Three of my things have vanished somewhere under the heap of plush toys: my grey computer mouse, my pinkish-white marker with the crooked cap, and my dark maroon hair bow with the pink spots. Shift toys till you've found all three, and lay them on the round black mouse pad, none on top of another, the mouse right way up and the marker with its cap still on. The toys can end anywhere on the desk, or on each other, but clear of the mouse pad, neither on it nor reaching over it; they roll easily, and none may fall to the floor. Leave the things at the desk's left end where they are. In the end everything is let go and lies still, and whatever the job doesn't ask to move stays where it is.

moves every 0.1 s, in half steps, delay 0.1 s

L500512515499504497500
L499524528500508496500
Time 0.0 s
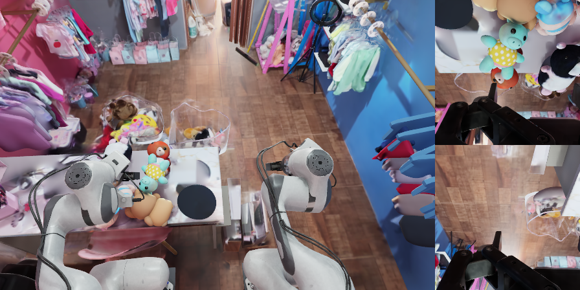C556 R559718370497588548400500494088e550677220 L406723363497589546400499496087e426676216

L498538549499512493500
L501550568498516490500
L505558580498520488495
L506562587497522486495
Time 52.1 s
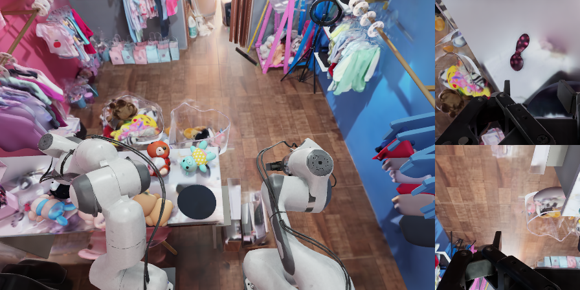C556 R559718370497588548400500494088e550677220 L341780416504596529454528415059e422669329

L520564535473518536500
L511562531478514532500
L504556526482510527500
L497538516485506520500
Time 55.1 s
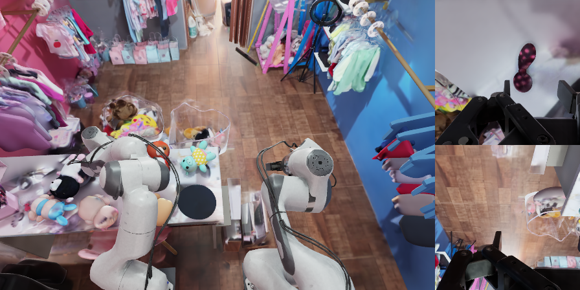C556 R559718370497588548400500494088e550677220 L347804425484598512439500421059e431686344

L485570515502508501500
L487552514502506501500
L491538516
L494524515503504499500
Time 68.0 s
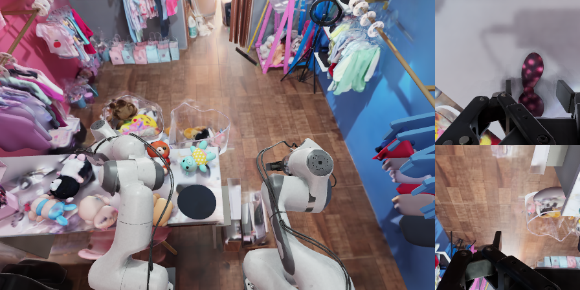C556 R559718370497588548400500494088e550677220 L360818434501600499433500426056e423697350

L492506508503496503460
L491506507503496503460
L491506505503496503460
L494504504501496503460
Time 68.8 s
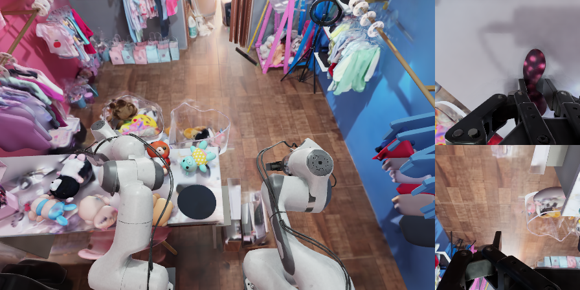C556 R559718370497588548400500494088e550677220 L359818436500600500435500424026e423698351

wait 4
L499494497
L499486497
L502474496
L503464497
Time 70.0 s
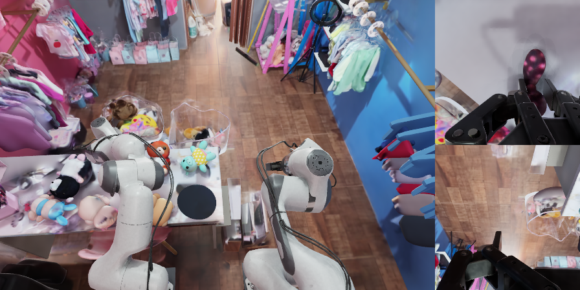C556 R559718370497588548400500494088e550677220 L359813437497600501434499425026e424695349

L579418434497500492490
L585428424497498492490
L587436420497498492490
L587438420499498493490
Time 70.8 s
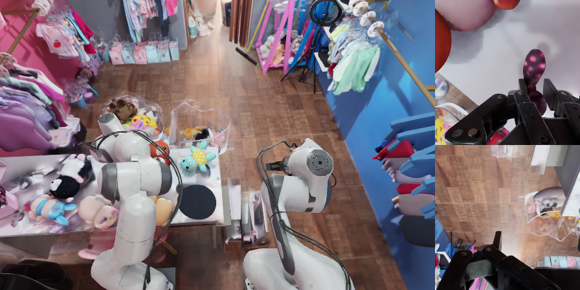C556 R559718370497588548400500494088e550677220 L379795425497600499434498425026e435675334

L565466436
L546474448
L537478455
L531482459
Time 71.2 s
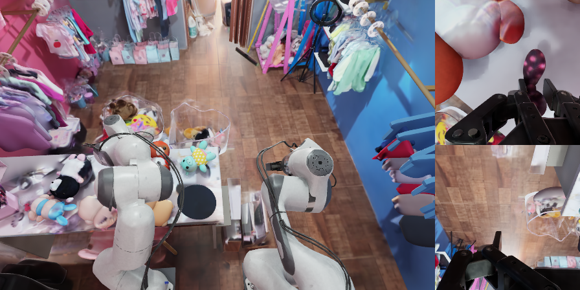C556 R559718370497588548400500494088e550677220 L386792420498600499434498425026e437670328

L530482461
L528484464
L528484466
L527484468
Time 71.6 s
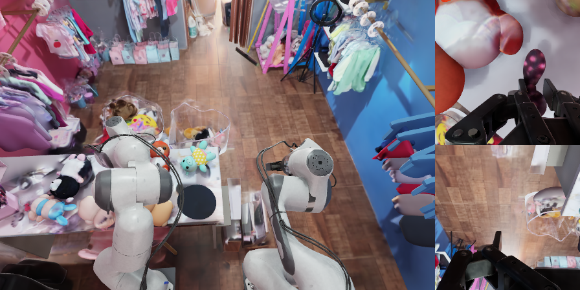C556 R559718370497588548400500494088e550677220 L389791417498600499434498425026e437667325

L525484467
L524484469
L521486472
L515486476
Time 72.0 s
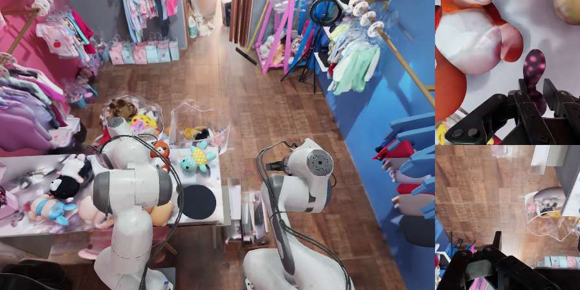C556 R559718370497588548400500494088e550677220 L391790415498600499434498425026e437666323

L511488479
L509490480
L508490482
L508490482
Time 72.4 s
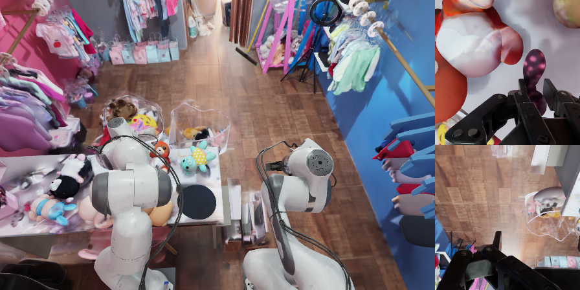C556 R559718370497588548400500494088e550677220 L392790415498600499435498424026e437665322

L509490484
L507492490
L505496493
hold
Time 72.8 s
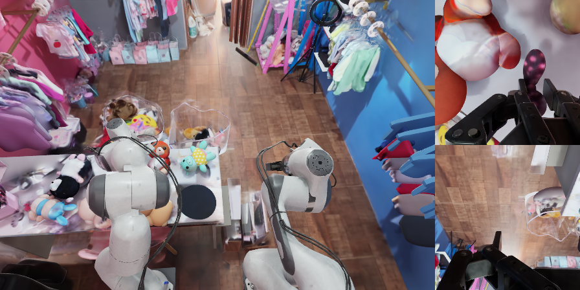C556 R559718370497588548400500494088e550677220 L393789413500600500435500424026e437663320

hold
L498502504
L498502504
L498502504
L497502503
L497502503
L497502503
L497502503
L497502503
L497502503
L497502503
L497502503
L497502503
L498500504
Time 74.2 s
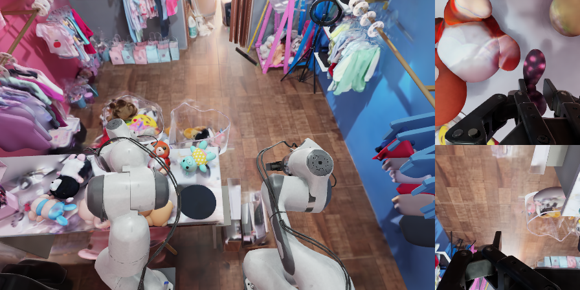C556 R559718370497588548400500494088e550677220 L393789412500600500435500424026e436663319

L498500504
hold
hold
hold
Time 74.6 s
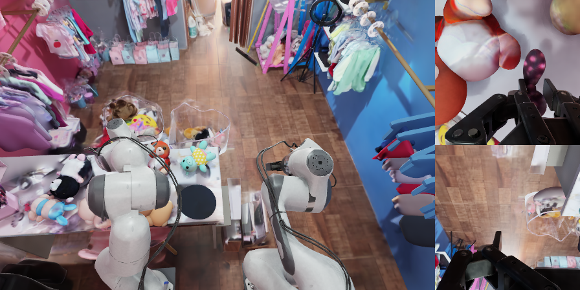C556 R559718370497588548400500494088e550677220 L393789413500600500435500424026e437663320

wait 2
L522494484
L547490468
L569488451
L587486440
L595486432
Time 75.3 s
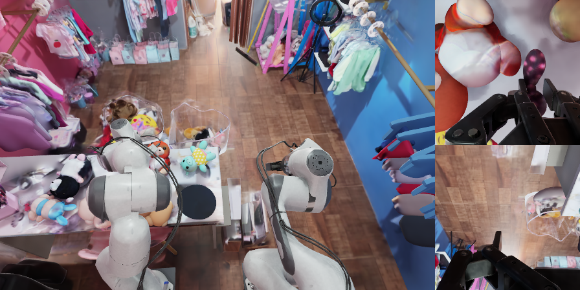C556 R559718370497588548400500494088e550677220 L398788410497600498435497424026e437661316

L597488426505502493490
L595490426505502493490
L596492424504502491490
L598494425505500489490
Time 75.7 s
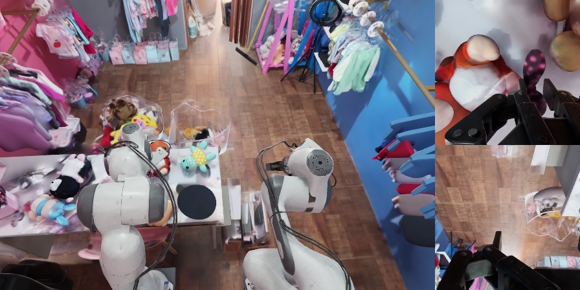C556 R559718370497588548400500494088e550677220 L409787403495600499435496424026e435657308

L598496425505500489490
L597496426503500488490
L597496426503502488490
L598498429503502488490
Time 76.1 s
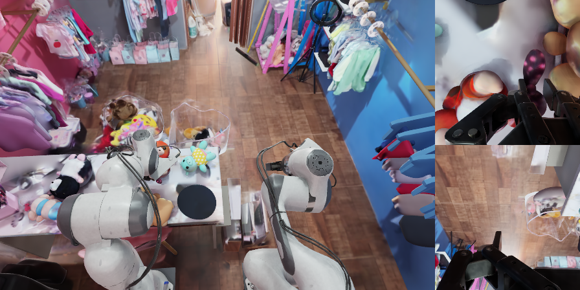C556 R559718370497588548400500494088e550677220 L421787393495600499435496424026e427653299

L600500430505502489490
L600502430504502491490
L600506430502502490490
L597510431502500490490
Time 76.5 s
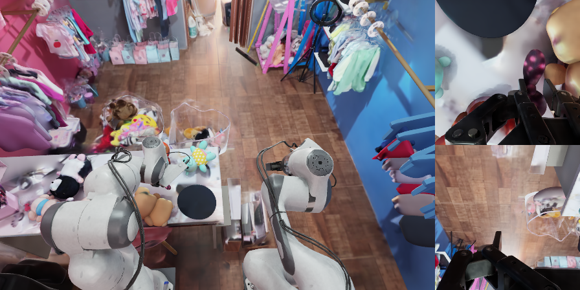C556 R559718370497588548400500494088e550677220 L434788385496600499435497424026e421651294

L593514431501500492490
L588522433503502493490
L587528435502502494490
L579542438502502494490
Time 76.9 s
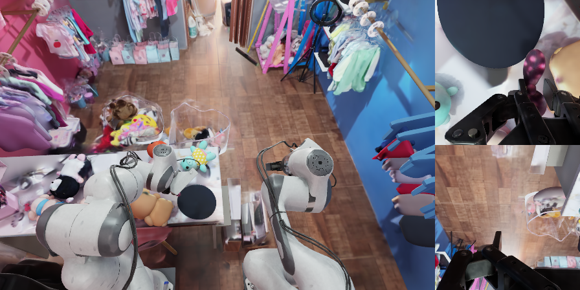C556 R559718370497588548400500494088e550677220 L446791377498600500435498424026e420651291

L573552442
L563568449
L556578457
L537564470
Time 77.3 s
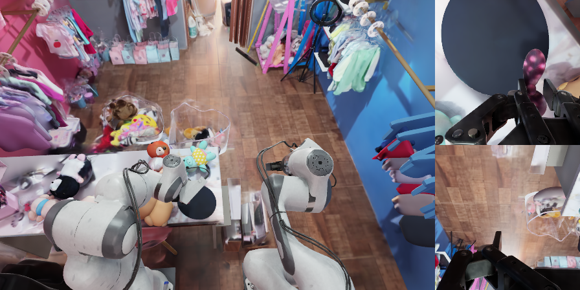C556 R559718370497588548400500494088e550677220 L455797371500600500436500424026e424651293

L522564479
L514562487
L511560490
L507548490
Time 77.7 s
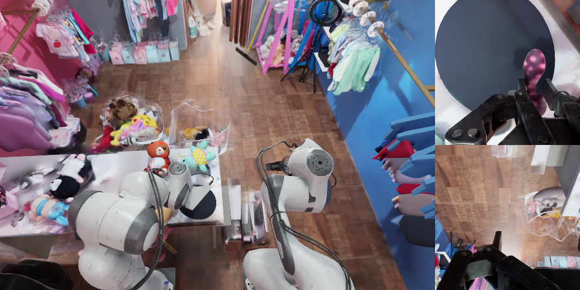C556 R559718370497588548400500494088e550677220 L459805368500600500437500423026e435653297

L502542494
L498536499
L498530504
L496524505
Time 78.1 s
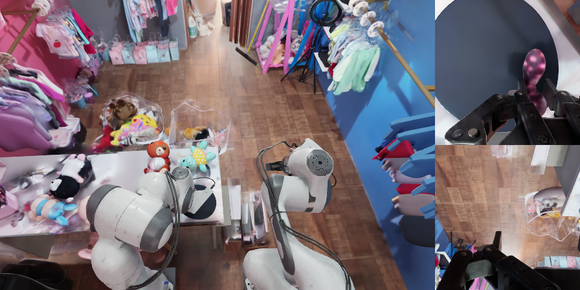C556 R559718370497588548400500494088e550677220 L460812366500600500436500423026e443655300

L496522505
L498522504
L499522502
L499520502
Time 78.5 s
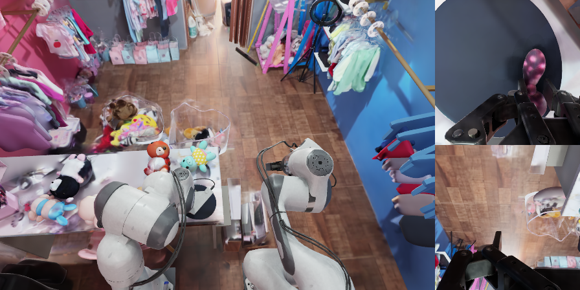C556 R559718370497588548400500494088e550677220 L460814367499600500436499423026e446657302

L497516501
L497512501
L497508501
L499506502501504498517
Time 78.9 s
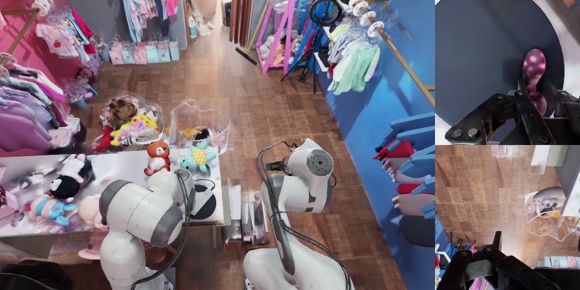C556 R559718370497588548400500494088e550677220 L460816367499600500436499423026e448658304

L499504502501504498517
L499504502501504498517
L498502499501504498509
hold
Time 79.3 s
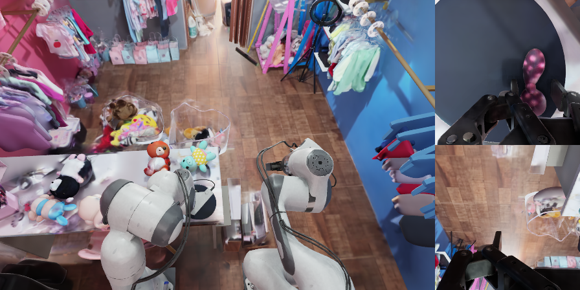C556 R559718370497588548400500494088e550677220 L460816367500600500436499424043e448658304

hold
hold
hold
hold
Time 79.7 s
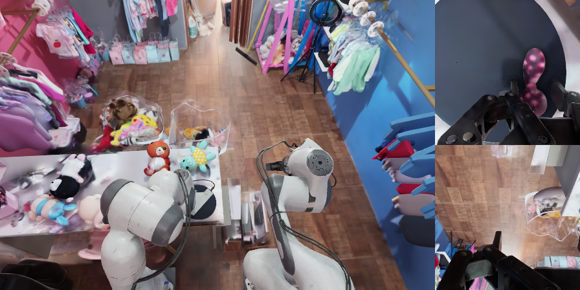C556 R559718370497588548400500494088e550677220 L460817367500600500435500424043e448658304

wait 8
L500480500
L500460500
L496432498
L495410491498496499500
L488398482495488496500
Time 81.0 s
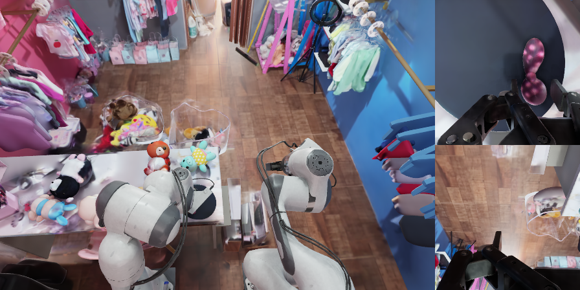C556 R559718370497588548400500494088e550677220 L457811370497600502433500426043e442656301

L481394474494482493500
L471398472495478491500
L463400471495478491500
L448408473495474491505
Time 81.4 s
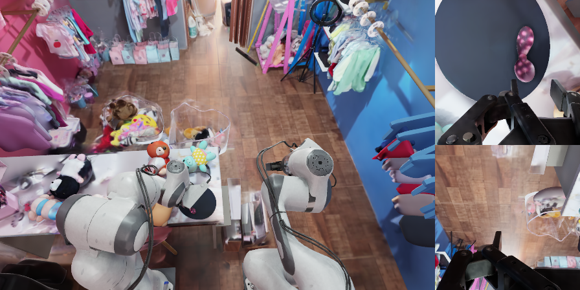C556 R559718370497588548400500494088e550677220 L453798369498600501439500421043e424651292

L438412478496472494505
L426424479496472494506
L422434479497474497500
L414448478496476498500
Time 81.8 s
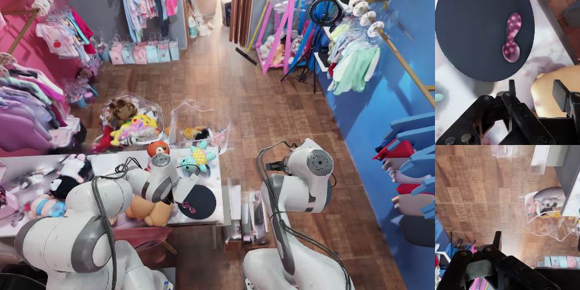C556 R559718370497588548400500494088e550677220 L445788368501600499448500415049e409651282

L409460478497478501500
L407470479497478501500
L404476480497478501500
L401482481497480501500
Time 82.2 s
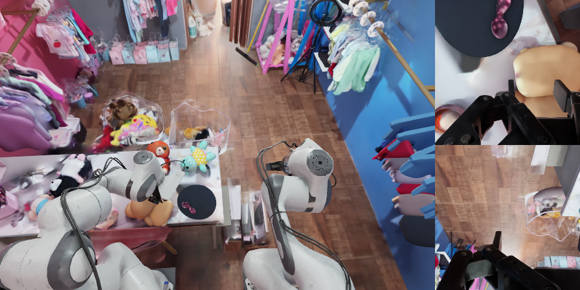C556 R559718370497588548400500494088e550677220 L432782367503600499457501410050e401652272

L399488482497482503500
L397492482497484503506
L396496483495484502506
L396496483496484500505
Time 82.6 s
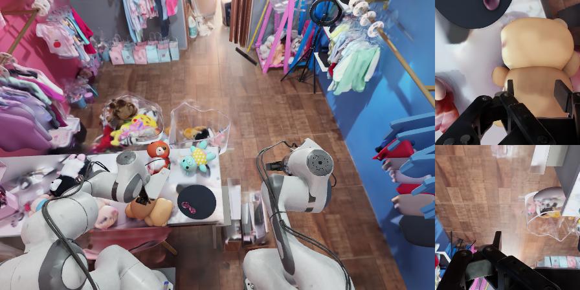C556 R559718370497588548400500494088e550677220 L416781365504600499468501405056e398654266

L395496485496484500500e482510475
L392494488495484502500
L389494489495484502500
L389492489495484502500
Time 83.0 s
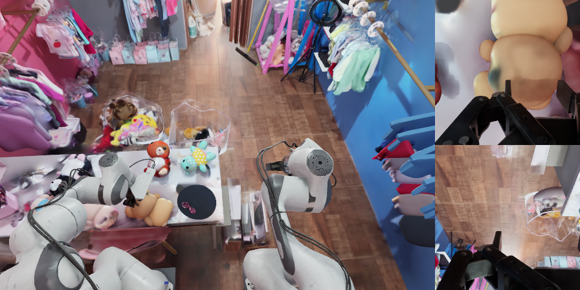C556 R559718370497588548400500494088e550677220 L404781364506600499476501403057e397655263

L389494489494484504500
L387496488494484504504
L386498488493484506500
L384498487491484505505
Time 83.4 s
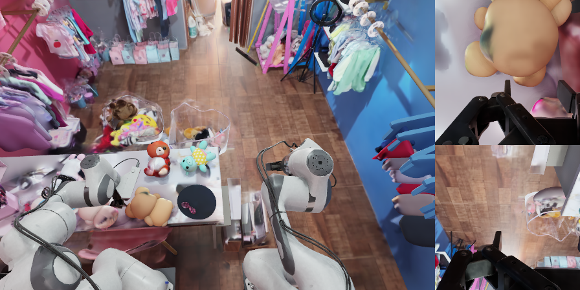C556 R559718370497588548400500494088e550677220 L388780363508600501486502401061e396655261

L382500486491484505500
L381500488489486504500
L383500489489486504500e515486550
L386502488489486504500e518486560
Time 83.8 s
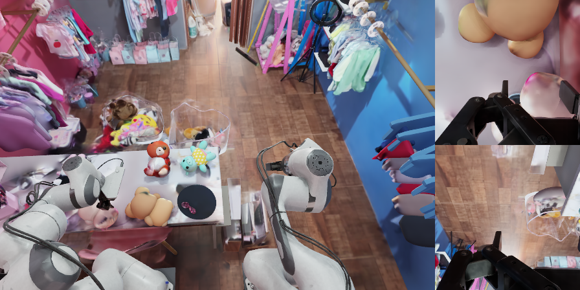C556 R559718370497588548400500494088e550677220 L375780362508600501493502400063e396655262

L387502490489486504500
L385504489489486504500
L386504492489486504500
L387504495489486504505
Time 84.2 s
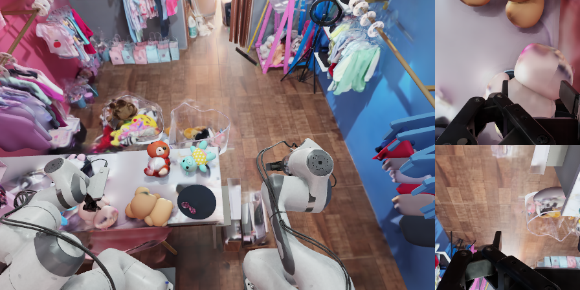C556 R559718370497588548400500494088e550677220 L360781361509600501501501400063e397654268

L388504497489484504505
L396504499489484506505
L413500499490488509500e514498578
L410496501490486509500
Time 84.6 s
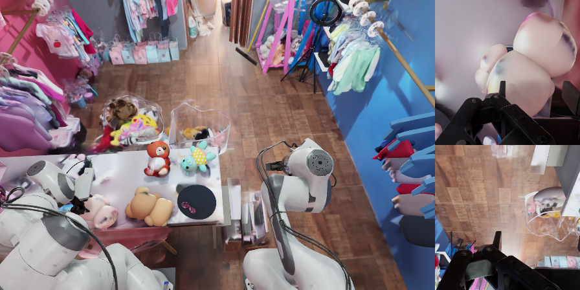C556 R559718370497588548400500494088e550677220 L346783360511599500510499400069e397654278

L434492502492490508500
L434502497494486504500
L439512495495484502500
L442520497494484499500
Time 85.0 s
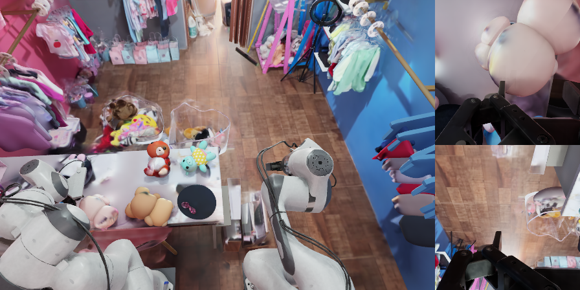C556 R559718370497588548400500494088e550677220 L337784359507600498515497401069e395655282

L456516501496486498500
L468520504497490497500
L474522504494492498500
L475522502494494499500
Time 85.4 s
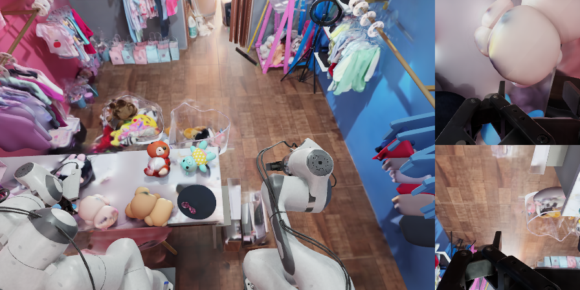C556 R559718370497588548400500494088e550677220 L332787359509600499519498402069e388658280

L477520503494494499500
L478518501495494502500
L476516500495494502500
L474516500495494502500
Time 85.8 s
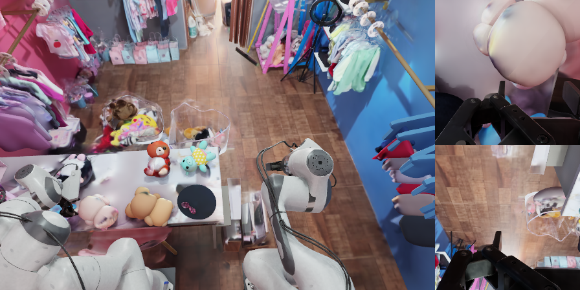C556 R559718370497588548400500494088e550677220 L331790359510599499520497402069e383660279

L473514502494494504500
L475510502496494505500
L479504504496496505500
L479500504496496505500
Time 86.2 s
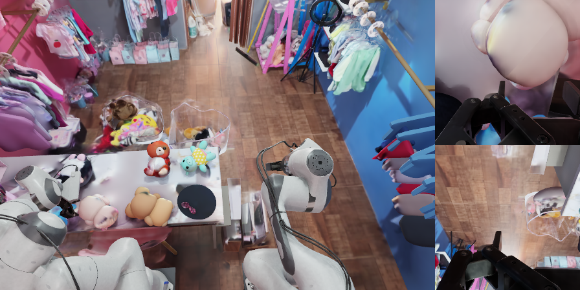C556 R559718370497588548400500494088e550677220 L330793359511599499521496402069e381661279

L478498501496496505500
L478498501496496505500
L478498501496496505500
L484498502496498505500
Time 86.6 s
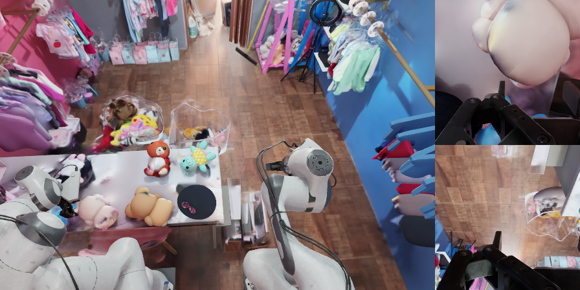C556 R559718370497588548400500494088e550677220 L329793359510600498522496403069e380662279

L491500501
hold
hold
L500498496
